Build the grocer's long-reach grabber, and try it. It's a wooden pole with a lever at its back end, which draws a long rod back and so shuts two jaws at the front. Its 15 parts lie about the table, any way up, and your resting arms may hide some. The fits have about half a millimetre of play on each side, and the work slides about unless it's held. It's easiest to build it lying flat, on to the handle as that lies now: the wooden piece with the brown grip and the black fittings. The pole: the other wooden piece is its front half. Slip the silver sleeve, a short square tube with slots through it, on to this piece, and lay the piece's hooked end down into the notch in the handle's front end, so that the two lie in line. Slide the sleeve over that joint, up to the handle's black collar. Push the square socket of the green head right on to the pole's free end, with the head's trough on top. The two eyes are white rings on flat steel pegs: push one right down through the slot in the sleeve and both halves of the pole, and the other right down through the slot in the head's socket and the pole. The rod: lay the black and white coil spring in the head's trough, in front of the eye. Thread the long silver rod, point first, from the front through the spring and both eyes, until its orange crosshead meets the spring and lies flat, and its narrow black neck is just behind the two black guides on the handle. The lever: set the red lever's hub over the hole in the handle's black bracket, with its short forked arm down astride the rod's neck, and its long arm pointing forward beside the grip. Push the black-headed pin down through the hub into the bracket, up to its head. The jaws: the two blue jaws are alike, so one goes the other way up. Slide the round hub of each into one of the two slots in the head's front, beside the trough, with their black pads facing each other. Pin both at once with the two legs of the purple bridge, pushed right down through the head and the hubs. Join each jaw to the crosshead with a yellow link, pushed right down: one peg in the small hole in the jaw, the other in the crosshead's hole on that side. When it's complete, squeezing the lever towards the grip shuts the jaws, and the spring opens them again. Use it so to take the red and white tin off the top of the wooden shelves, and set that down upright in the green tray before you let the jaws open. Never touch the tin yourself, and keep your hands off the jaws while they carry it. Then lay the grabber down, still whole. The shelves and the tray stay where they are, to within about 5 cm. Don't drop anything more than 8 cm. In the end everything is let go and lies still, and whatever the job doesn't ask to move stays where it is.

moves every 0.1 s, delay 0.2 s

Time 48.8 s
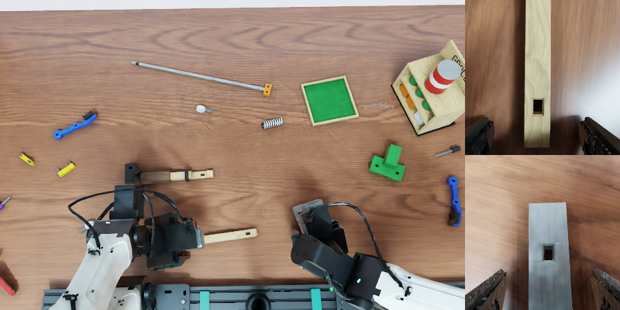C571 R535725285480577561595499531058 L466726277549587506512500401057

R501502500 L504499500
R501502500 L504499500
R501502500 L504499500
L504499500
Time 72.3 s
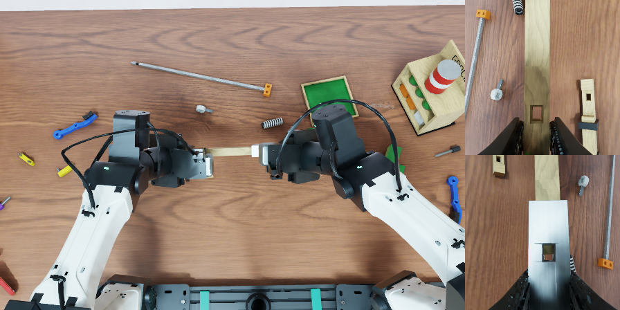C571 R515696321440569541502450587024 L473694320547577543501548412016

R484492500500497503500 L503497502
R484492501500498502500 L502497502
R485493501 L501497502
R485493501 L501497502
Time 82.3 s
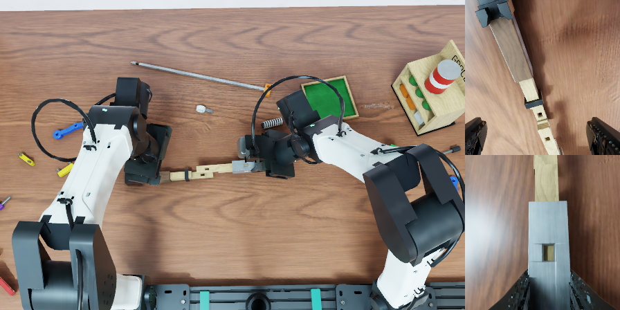C571 R504720319437577498495499600024 L454707316508599507509492599067

R504505496 L489527488493490507500
R504505496 L490518489495495507500
R504505496 L490514489495498507500
R504505496 L491512489495499506500
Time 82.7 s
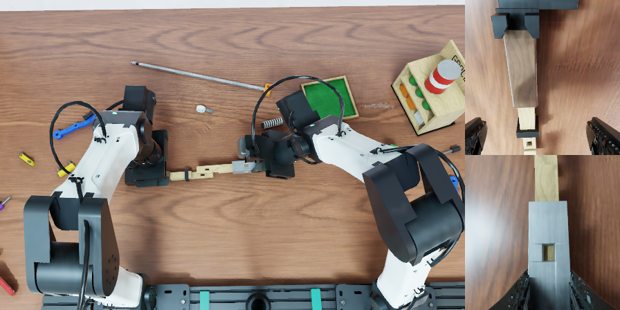C571 R504720319437578497495499600024 L453714315506600504494496600067

R503504496 L491512490495500506500
R504504496 L491512490495500506500
R504504496 L491512490495500506500
R503504496 L491511490495500506500
R503504497 L491511490496500506500
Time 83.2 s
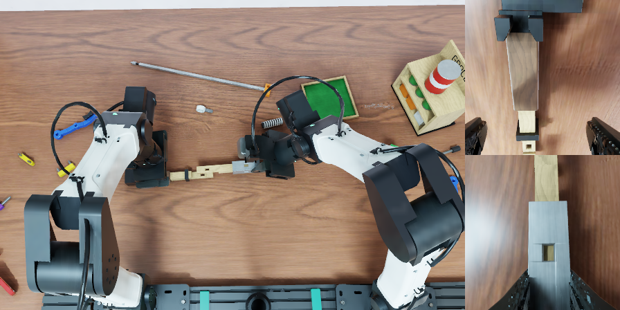C571 R504720319437578497495499600024 L453714315506600504494496600067

R503504497 L491511490496500506500
R503504497 L491511490495500506500
R503504497 L491510490495500506500
R503504497 L491510490495500506500
R503504497 L491510490496500506500
R503503497 L491510490496500506500
R503503498 L491510490495500506500
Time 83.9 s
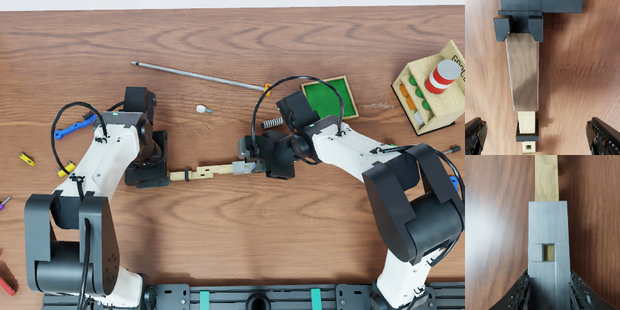C571 R504721318437578497495500600024 L453714315506600504494496600067

R502502499 L491510490495500506500
R502502499 L491510490495500506500
R502502499 L491510490496500506500
R502502499 L491510490496500506500
R502502499 L493509491496500505500
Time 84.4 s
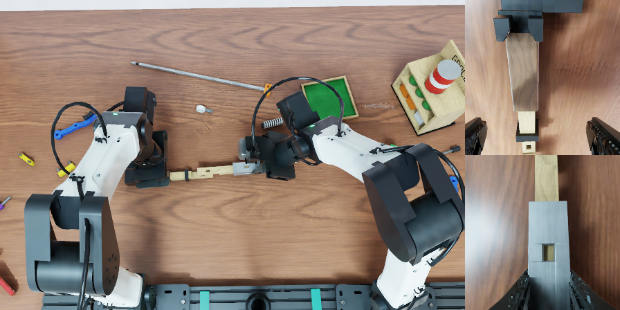C571 R505721318437578496495500600024 L453714315505600504494497600067

R502502499 L494508492496500505500
R502501500 L494508492496500504500
L494507493497500504500
L495506493497500504500
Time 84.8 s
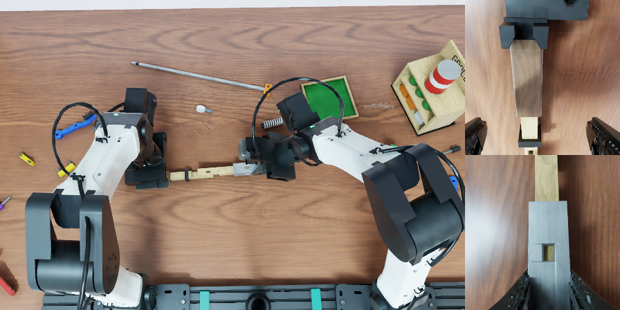C571 R505721318437578496495501600024 L452715315504600503493497600067

L495506493497500504500
L493508490496501506500
L491510488495501507500
L490512486494501508500
L491511487495501507500
L493509489496501506500
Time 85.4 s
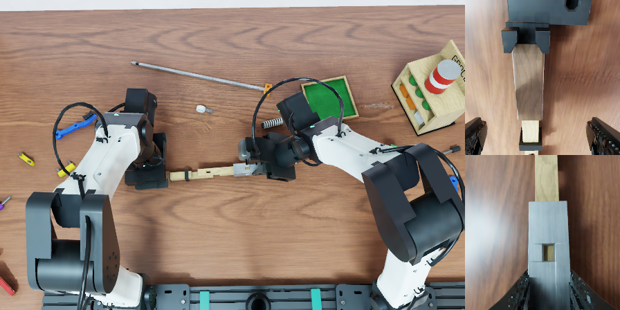C571 R505721318438578496494501600024 L452716314502600502493498600067

L494507491496501505500
L495507491496501504500
L498504496498500502500
L500501500500500500500
